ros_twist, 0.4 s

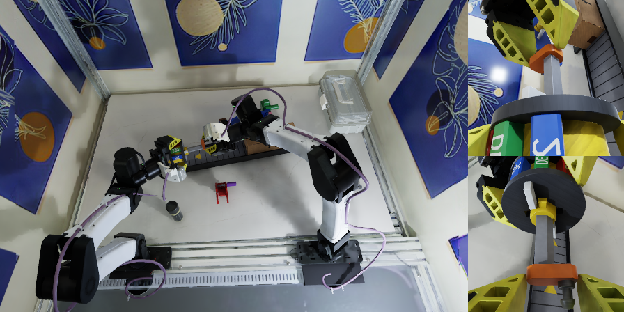R 323 77 195, -2 89 -45, 91 20 36, 35. L 295 162 192, 65 -73 -22, -41 -9 -91, 83. Camera -196 -23 941, 53 1 -85, -3 -100 -3

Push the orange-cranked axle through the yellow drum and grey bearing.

right_twist: {linear: {x: -0.001, y: 0.001, z: 0.000}, angular: {x: 0.00, y: 0.00, z: 0.00}}
right_gripper: {position: 0.024}
left_twist: {linear: {x: 0.000, y: 0.000, z: 0.000}, angular: {x: 0.00, y: 0.00, z: 0.00}}
left_gripper: {position: 0.072}
